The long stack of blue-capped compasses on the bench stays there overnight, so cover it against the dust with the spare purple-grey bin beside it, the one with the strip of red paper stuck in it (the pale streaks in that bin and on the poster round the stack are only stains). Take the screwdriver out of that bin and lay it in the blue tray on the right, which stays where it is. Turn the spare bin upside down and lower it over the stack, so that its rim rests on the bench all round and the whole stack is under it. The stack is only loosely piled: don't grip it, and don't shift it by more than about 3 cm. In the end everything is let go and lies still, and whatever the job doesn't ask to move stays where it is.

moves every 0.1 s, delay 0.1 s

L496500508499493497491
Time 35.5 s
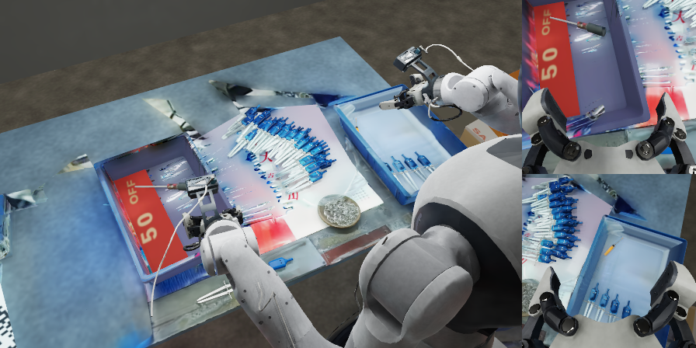C550 R584699485446559560574499567126e686698431 L465721403475559577595499531126e531711302

L492499516498486493491
L493497524499485492483
L493496524499485492488
L493498524498485492483
L493497524498485492489
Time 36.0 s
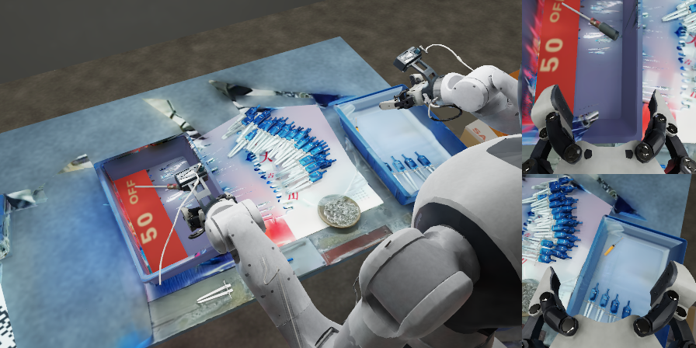C550 R584699485446559560574499567126e686698431 L460721410464566566583490554106e529712314

L493498524499485492484e486496531
L493498524499485492489e485493530
L492501523497485493484
L493501524498485492489
L494502524498485492485
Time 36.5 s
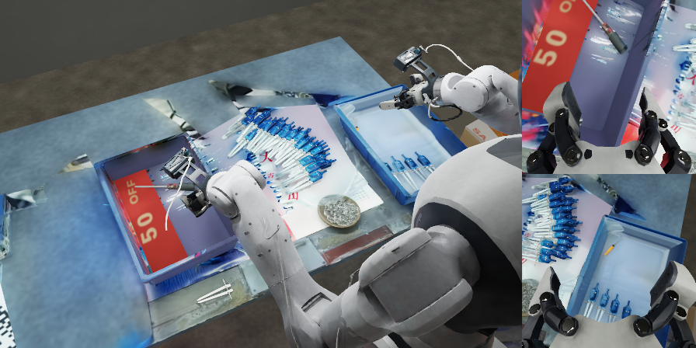C550 R584699485446559560574499567126e686698431 L456721420457574552562483577082e524710330

L492502523498485492490
L493503524498485492485e488484534
L492504523498485491490e488482533
L493503522498486493485
L494502519498488494490
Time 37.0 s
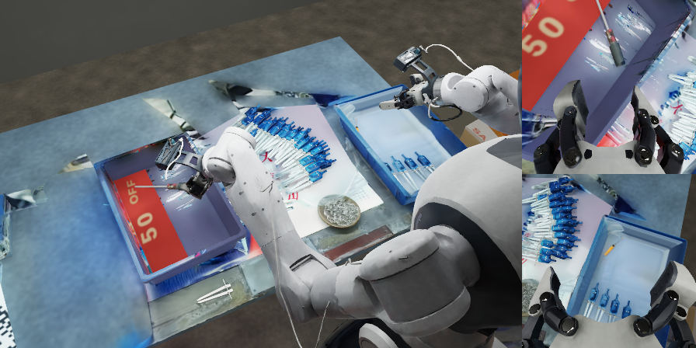C550 R584699485446559560574499567126e686698431 L451723430455582536535479591060e520703347

L497503515498491495494
L498501509499495497500
L499501507500496497491e507493517
L498502507500495497491e509492519
L499502508500495496494
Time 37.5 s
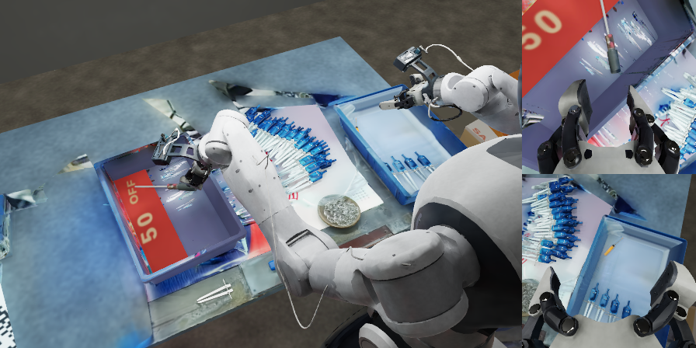C550 R584699485446559560574499567126e686698431 L449725435456585528521479595048e520697357

L497501507499495497500
L497501506499495498500
L498501507500495498500e508490517
L498501505500496498500e511491517
L501501505
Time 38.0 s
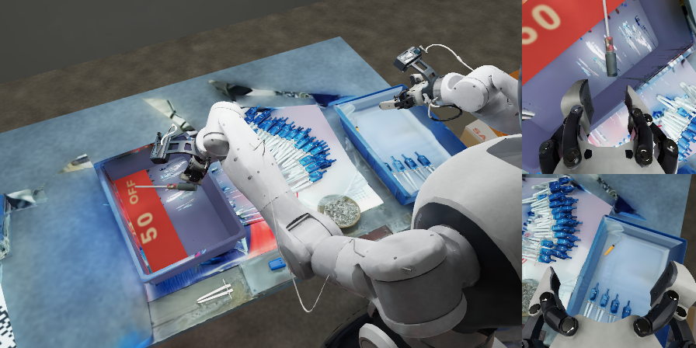C550 R584699485446559560574499567126e686698431 L448725438457587524512480597044e521693364

hold
hold
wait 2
L494513504
L489526507
L488535507499501499500
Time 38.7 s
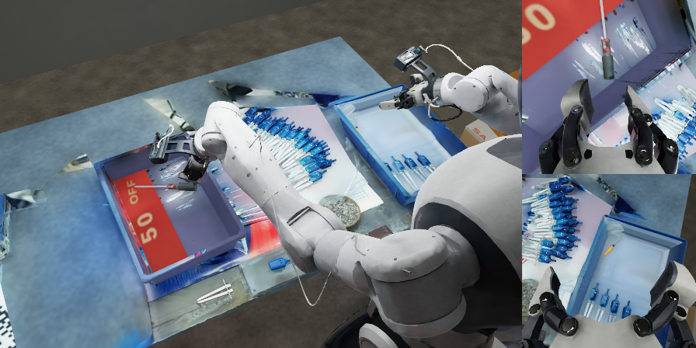C550 R584699485446559560574499567126e686698431 L446728440457587524511479597044e522691366

L493522504
L493519503
L491518505
L492521503
L493517503
